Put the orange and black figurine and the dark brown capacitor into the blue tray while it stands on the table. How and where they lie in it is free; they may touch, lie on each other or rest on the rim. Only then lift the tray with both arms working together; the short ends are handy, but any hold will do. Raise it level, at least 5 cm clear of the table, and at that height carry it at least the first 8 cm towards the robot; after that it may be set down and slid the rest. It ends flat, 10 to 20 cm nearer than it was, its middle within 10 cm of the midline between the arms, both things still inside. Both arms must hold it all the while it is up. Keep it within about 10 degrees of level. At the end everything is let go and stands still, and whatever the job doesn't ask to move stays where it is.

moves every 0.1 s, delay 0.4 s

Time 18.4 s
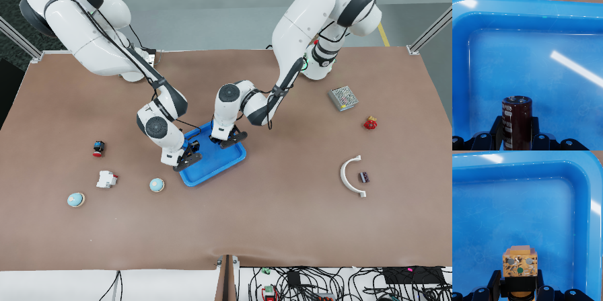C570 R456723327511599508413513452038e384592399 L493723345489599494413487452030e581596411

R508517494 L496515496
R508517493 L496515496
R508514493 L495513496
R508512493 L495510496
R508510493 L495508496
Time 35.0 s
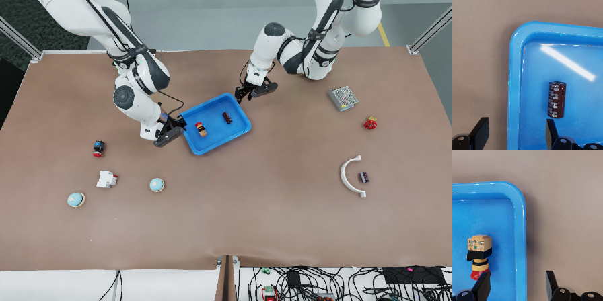C570 R444706350523597513415526453060e374572421 L521706393477597488416474453060e608565445

hold
L498502499
R501501498 L497502499
R501501498 L497502499
R501501498 L497502499
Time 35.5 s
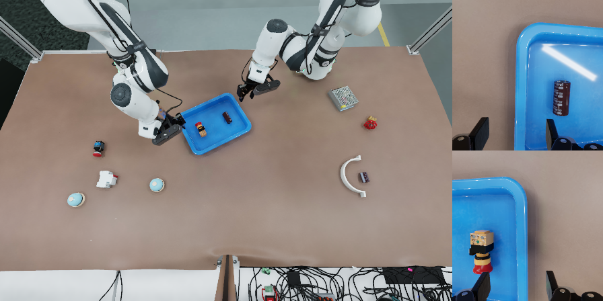C570 R443705351522597513415526453060e374571422 L523704394478597487415474454060e610564447

R501501498 L497502499
R501501498 L497502499
R501501498 L497502499
R501501498 L497502499
R501501498 L497502499
R501501498 L497502499
R501501498 L497502499
R501501498 L498501499
R501501498
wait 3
R502501500
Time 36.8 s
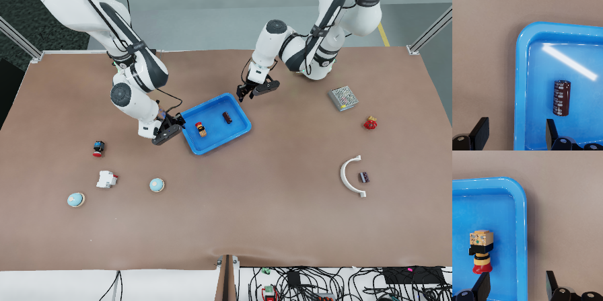C570 R443705351522597513415526453060e374571423 L522705394478597488415475454060e610565446

R502501500
hold
hold
hold
hold
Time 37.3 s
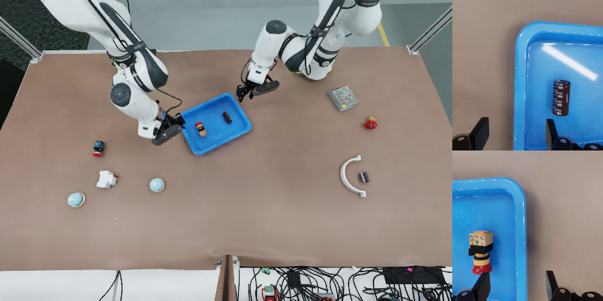C570 R443705351522597513415526453060e374571423 L522705394478597488415475454060e609565446

hold
hold
hold
hold
hold
